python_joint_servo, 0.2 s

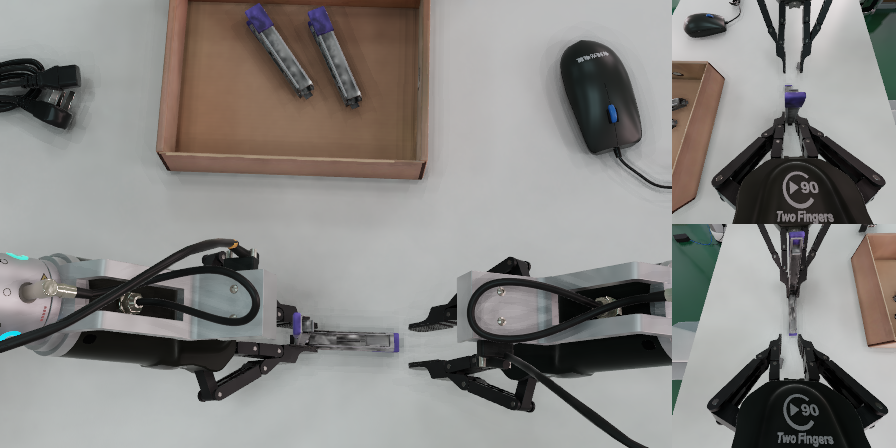R joints 91 -50 -83 55 -56 -68 2, 396 -68 43, 0 67 -74, 100 -3 -4, 28. L joints -90 54 81 -56 60 65 -5, 404 34 39, 0 -67 -74, -100 0 0, 16. Camera 299 -2 847, 25 1 -97, 0 -100 -1
right.servo_j([1.585, -0.874, -1.449, 0.955, -0.972, -1.179, 0.038])
right.gripper.move(0.028)
left.servo_j([-1.566, 0.942, 1.412, -0.983, 1.043, 1.132, -0.088])
left.gripper.move(0.016)

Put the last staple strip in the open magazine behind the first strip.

right.servo_j([1.720, -0.762, -1.578, 1.308, -1.152, -1.062, 0.436])
right.gripper.move(0.025)
left.gripper.move(0.000)
